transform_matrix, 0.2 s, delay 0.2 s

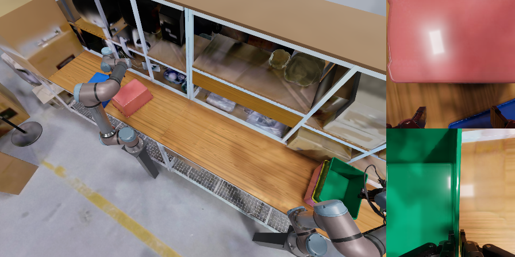R 407 -874 228, 6 9 -99, -5 -99 -9, 9. L 405 1134 194, -1 0 -100, -98 21 0, 88. Camera -303 -58 1479, 41 25 -88, 51 -86 0
right matrix: 0.997 -0.054 0.059 0.407 -0.059 -0.994 0.087 -0.874 0.054 -0.091 -0.994 0.228; gripper: 0.009
left matrix: -0.212 -0.977 -0.006 0.405 -0.977 0.212 -0.002 1.134 0.003 0.005 -1.000 0.194; gripper: 0.088

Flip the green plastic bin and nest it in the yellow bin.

right matrix: 0.998 -0.056 0.033 0.411 -0.059 -0.995 0.079 -0.872 0.028 -0.081 -0.996 0.199; gripper: 0.000
left matrix: -0.213 -0.977 -0.005 0.405 -0.977 0.213 -0.001 1.135 0.002 0.004 -1.000 0.194
